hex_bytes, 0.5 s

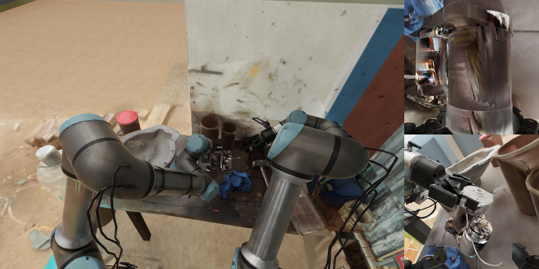R 222 793 686, -86 46 -21, 6 50 86, 88. L 68 810 698, 28 77 58, -96 21 19, 80. Camera 925, 1 71 70, 100 -1 0

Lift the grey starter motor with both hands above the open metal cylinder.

8008008008008008000087C677079285663E8CF8B7
